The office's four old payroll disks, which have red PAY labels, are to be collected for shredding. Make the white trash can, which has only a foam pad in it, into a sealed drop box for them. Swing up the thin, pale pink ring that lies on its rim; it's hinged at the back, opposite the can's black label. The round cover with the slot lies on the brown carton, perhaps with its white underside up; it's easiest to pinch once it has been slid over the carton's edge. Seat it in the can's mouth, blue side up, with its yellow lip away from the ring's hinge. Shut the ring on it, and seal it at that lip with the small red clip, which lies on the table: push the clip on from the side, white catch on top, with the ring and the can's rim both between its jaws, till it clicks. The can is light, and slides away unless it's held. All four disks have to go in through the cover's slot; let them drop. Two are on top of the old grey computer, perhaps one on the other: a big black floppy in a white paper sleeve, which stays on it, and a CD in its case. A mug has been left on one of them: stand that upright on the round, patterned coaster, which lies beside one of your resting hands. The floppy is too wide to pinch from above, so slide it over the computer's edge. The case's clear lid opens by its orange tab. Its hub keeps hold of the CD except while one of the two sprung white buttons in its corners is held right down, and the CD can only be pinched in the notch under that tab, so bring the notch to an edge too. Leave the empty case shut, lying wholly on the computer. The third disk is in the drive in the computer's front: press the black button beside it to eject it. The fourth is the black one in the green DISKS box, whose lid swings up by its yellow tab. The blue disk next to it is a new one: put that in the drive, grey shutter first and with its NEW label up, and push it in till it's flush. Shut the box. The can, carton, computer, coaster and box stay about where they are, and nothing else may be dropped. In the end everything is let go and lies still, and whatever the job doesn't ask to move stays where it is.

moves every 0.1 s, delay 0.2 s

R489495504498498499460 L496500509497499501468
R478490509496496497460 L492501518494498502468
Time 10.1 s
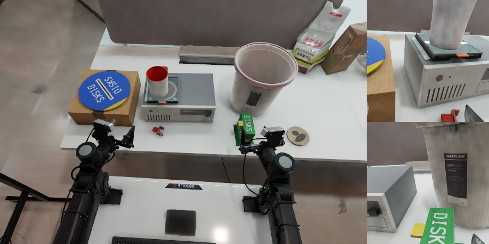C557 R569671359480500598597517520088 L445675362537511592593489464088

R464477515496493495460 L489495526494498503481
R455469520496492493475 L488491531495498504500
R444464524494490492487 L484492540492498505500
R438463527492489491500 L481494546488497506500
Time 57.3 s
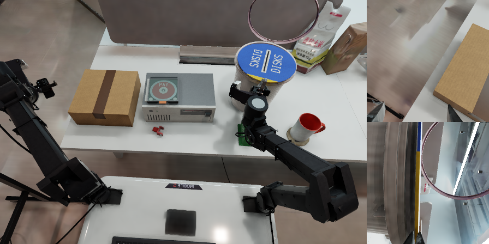C557 R574647394534501594499400501000 L375640371466568565589502545056

R499502498
R500503498
R500503498
R500503498
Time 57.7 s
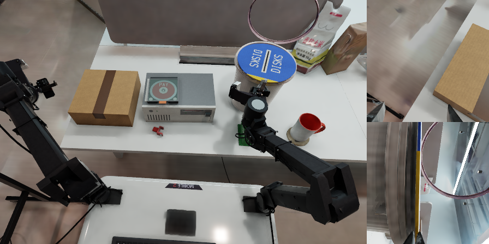C557 R573647393534501594499400501000 L375640371466568565589502545056

hold
hold
hold
hold
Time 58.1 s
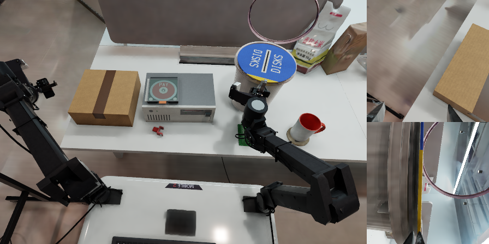C557 R573648393534501594499400501000 L375640371466568565589502545056

R500499501499500500514
R500497501498500500511
R500496501499500500508
R500497501
R501499505
R502499508
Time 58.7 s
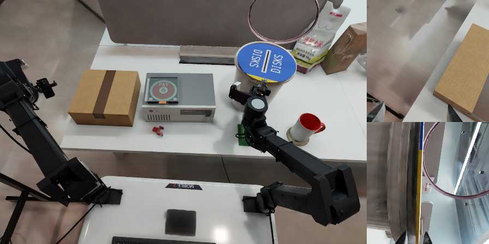C557 R573647393534502594499400503011 L375640371466568565589502545056

R502498510
R503497510
R502497507501499501489
R500497504501499501489
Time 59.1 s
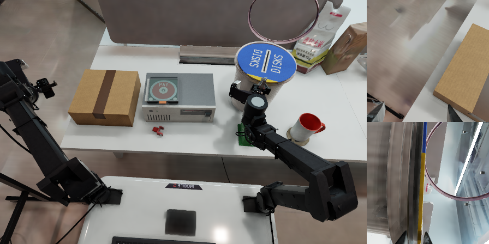C557 R574648395534503594499400504011 L375640371466568565589502545056

R499497502
R499497502
R499497502
R499497501502500500498
R500496501504500499498
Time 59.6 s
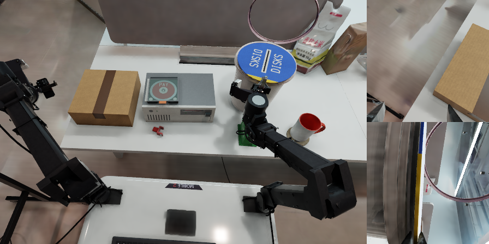C557 R574648396534503594499400504003 L375640371466568565589502545056

R500495500506500498498
R500496500506500498498
R500497500504500498498
R500498499
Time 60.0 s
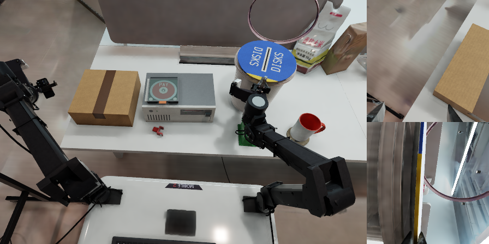C557 R574647396534499594498400499003 L375640371466568565589502545056

hold
hold
hold
hold
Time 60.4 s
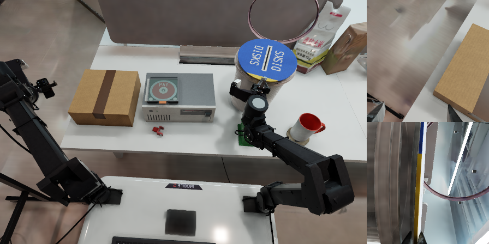C557 R574646396534496594497400497003 L375640371466568565589502545056

hold
hold
R502500503499500501498
R503500506
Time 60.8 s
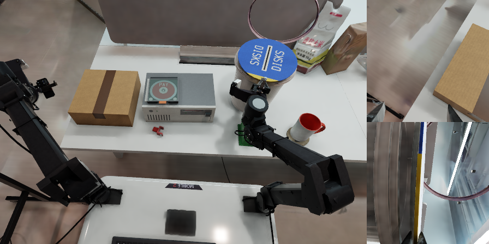C557 R574646396534496594496400497003 L375640371466568565589502545056

R503501507497500501498
R501502507497500501498
R501503505497500502498
R500505503497500502498
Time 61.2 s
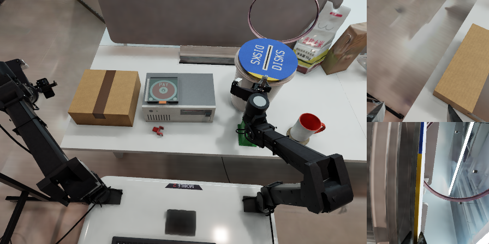C557 R575646398534498594497400499003 L375640371466568565589502545056

R500503501
hold
hold
hold
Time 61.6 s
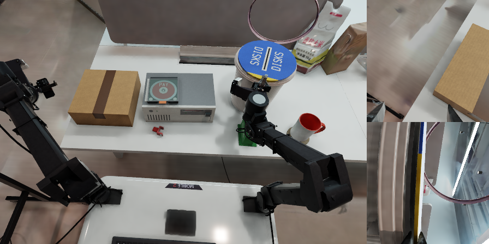C557 R576648399534501594498400502003 L375640371466568565589502545056

hold
hold
hold
hold
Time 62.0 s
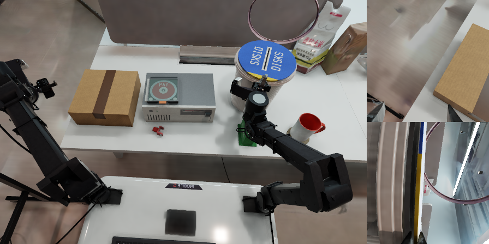C557 R575648399534501594499400502003 L375640371466568565589502545056

R500501500
R500503500
R500503500
R500502500
R500503500
R500503500
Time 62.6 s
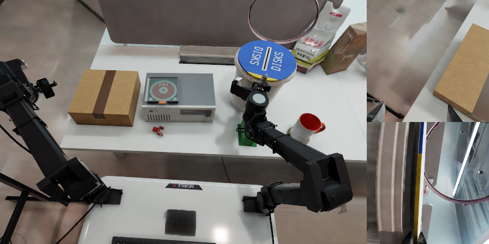C557 R575648399534501594499400501003 L375640371466568565589502545056

R500502500
hold
hold
hold
hold
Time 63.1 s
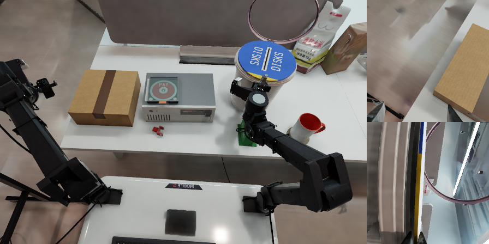C557 R575648399534501594499400502003 L375640371466568565589502545056

hold
hold
R500500500500500500514
R500500500500500500507
hold
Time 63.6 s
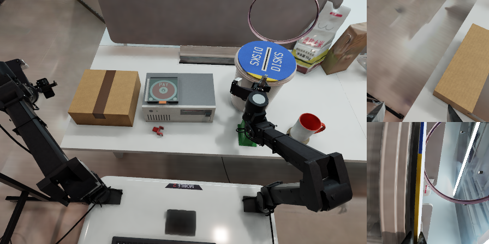C557 R575648399534501594499400501004 L375640371466568565589502545056

R500502500
hold
hold
R499502498
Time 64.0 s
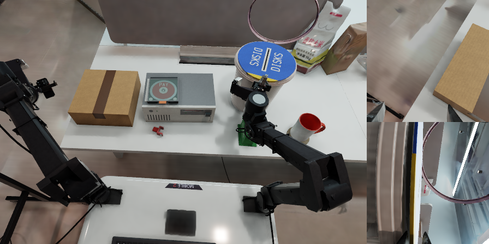C557 R575648399534500594499400501009 L375640371466568565589502545056

R498503496
R498503492
R498503489
R496502485
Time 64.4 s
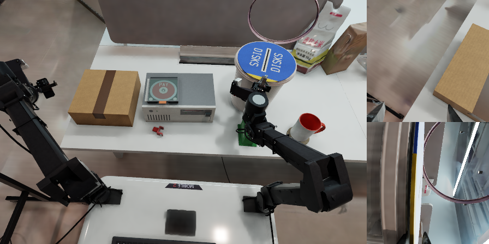C557 R575648398534501594499400501009 L375640371466568565589502545056

R495499481
R497499487
R500501495
R501502499
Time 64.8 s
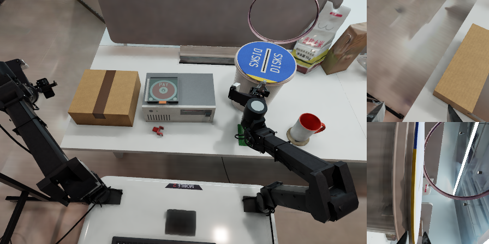C557 R573648393533500594500400500009 L375640371466568565589502545056

R502502499
R501502500
R501501500
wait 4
R507495494500497506537 L510507501500503500517
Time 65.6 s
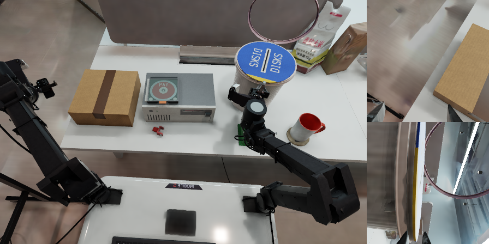C557 R573649392534501594499400501009 L375640371466568565589502545056

R513490488501494512537 L520514501500505499517
R521484486502489523524 L538527503499510499510
R525484488501484530506 L550535504499513500500
R525482498501482532500 L558542504499515500500
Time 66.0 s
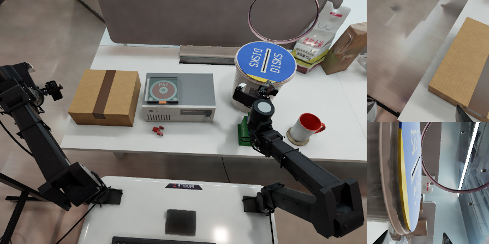C557 R577645389530502595509400499042 L381645371470569566592501540072

R523482507501482532500 L559543505500515500500
R524482525501481533500 L561544505500515499500
R527478538502481534500 L562543505500515499500
R528475548502480535500 L561541504500514500500
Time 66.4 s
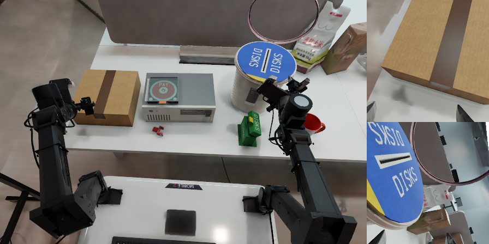C557 R590637389511507599546411501045 L406662371487572569598501518073

R529471551504480535500 L561540504501514500500
R529470551504480535500 L562539503502514500500
R530470551504481536500 L563539503502514499500
R530469550504482536500 L563538504503514499500
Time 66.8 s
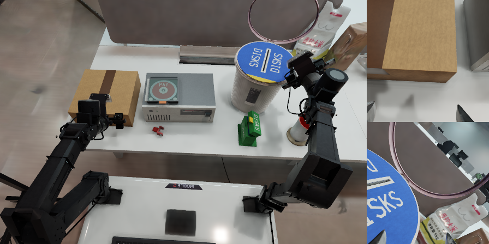C557 R605628407488504599579439512045 L433680371504573568600501494073

R531469549503482536500 L565537504504514499500
R528472543502483532500 L558530504504513499500
R524475538502485529500 L550525505504511499500
R505480535501490518500 L536517505504507499500
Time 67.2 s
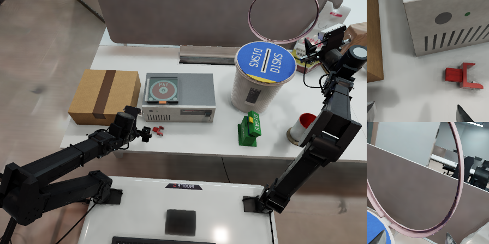C557 R620618428469489594593477528045 L458697370519574565596501471073

R490485535500495509500 L526511503503505499500
R481487535500498503500 L512504503502501499500
R481491536 L503500502
R487497518501502493485 L500499502
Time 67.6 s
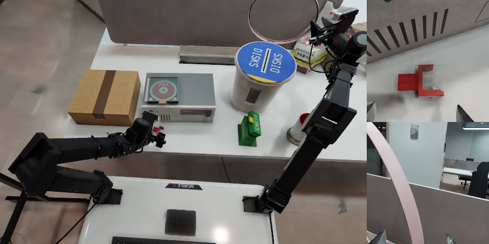C557 R624612440463480591593495537045 L472704370526572564592501461073

R491501499503504485485 L500499502
R491499481508505474491 L499499502
R487494471512505466500 L499499502
R484495463514503462500 L500499502
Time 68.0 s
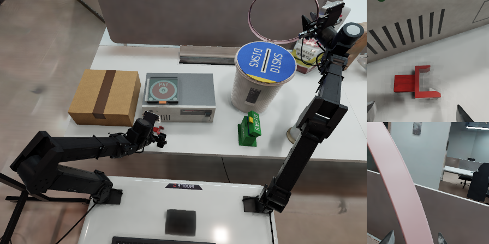C557 R617613448461483591592485537031 L473705370527572564592501461073

R483501459514502461500
R482508456513501461500
R481513454513500461500
R481519454512499463500
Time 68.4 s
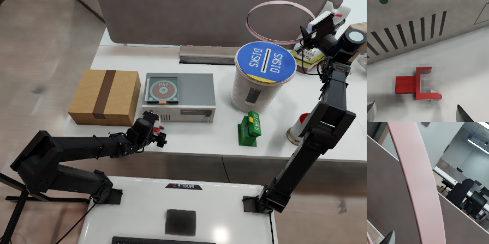C557 R610614434459490590577442528031 L472704371526572565592501461073

R482526455511498465500
R485527462509497471500
R487526467507497476500
R490526471506498480500
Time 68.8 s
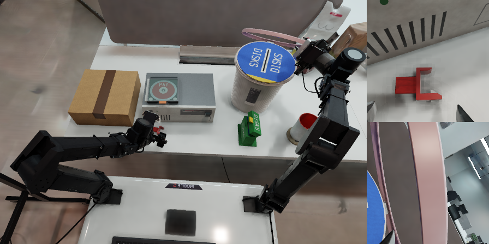C557 R602623417454498589544412520031 L472704371526572565592501462073

R491526473505497481500
R494522477506497482500
R495520480506497483500
R495518483507497483500
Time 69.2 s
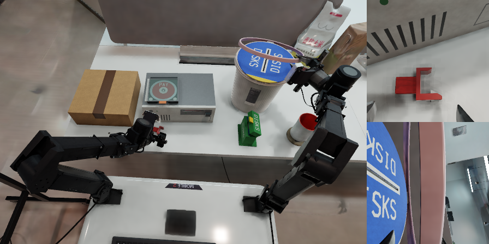C557 R598634406453504588519403515031 L472704371526572565592501462073

R495516484507497483500
R496515489501497485500
R497515493495498487500
R498515496488499489500
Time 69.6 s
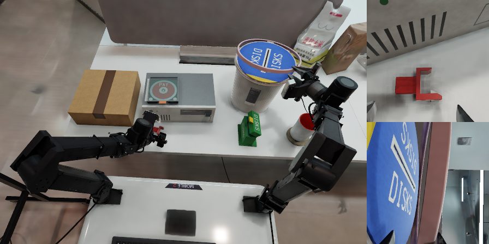C557 R596642399452509587498400509031 L472704371526572565592501462073

R499514497484499489500
R499513496482499490500
R499517495481499491500
R498518495487499495500
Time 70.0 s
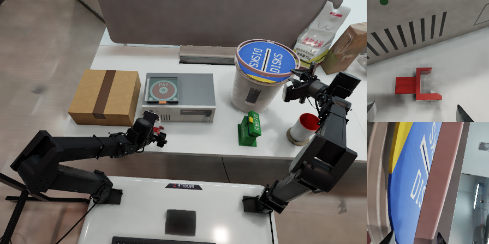C557 R597646398454528584484404523031 L472704371526572565592501462073

R497518496494499498500
R497516499
R498514500
R499508501
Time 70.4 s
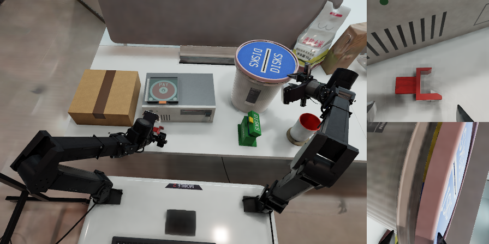C557 R597653397456542579477409536031 L472704371526572565592501462073

R498506500
R498505499
R499505499
R499505498
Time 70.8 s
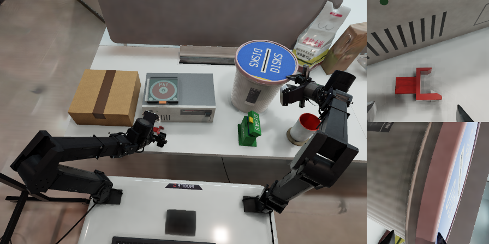C557 R596655398456541580476409534031 L472704371526572565592501462073

R498505498
R498505499
R499504499
R499504498
R499504498
R499503499
R499503499 L501508504
R499503499 L503516509501499500500
R500503499 L503518510
R500503499 L502515509
R499503499 L502512508
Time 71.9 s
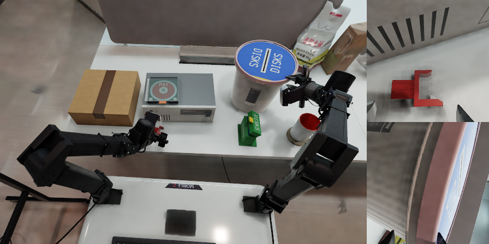C557 R596655398456541580476409534031 L473708373526572565593501462073

R499503499 L503511505
R500503499 L502507502500501499460
R500503499 L501503500500501499460
R500503499 L500501499500501500460
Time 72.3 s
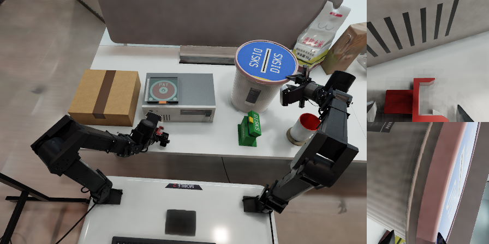C557 R596655398456541580476409534031 L474713375525571566593501464066

R499503499 L500502498500501500460
R499503499 L500502498500501500460
R500503499 L500502498499501500460
R500503499 L500498497499496501490
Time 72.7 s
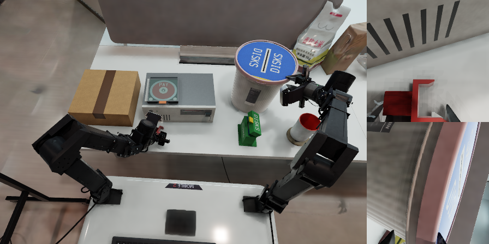C557 R596655398456541579476409534031 L474713376526570567593500464053

R499503499 L501495496499491500490
R499503499 L500495494499478500490
R500503499 L499496493500466499490
R500503499 L496500491500461500490
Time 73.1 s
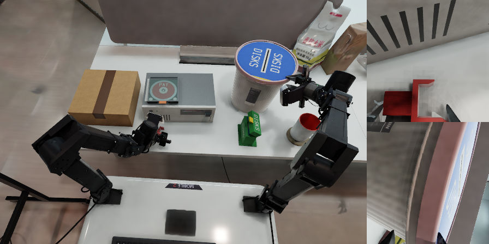C557 R596655398455541579476409534031 L475712375521571567595501470053

R500503499 L492502489500459500490
R500503499 L492502489500461500490
R499503499 L491501489501463501490
R499503499 L490502492501473501490
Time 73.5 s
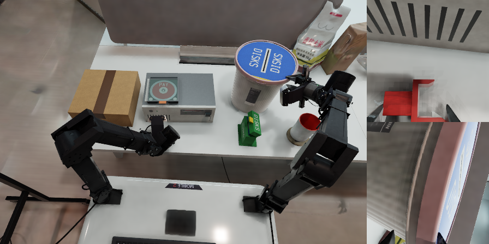C557 R596655398455541579476409534031 L476712372491572569599500513053

R500503499 L490503494502482502490
R500503499 L492502497502491502490
R499503499 L494501497500497502490
R499503499 L494501497
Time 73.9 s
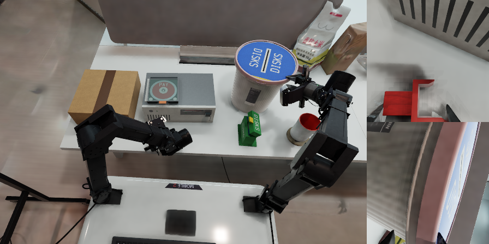C557 R596655398455541579476409534031 L475713369471571564591499542053

R500503499 L494501497
R500503499 L495501497
R500503499 L495501497
R500503499 L496501498
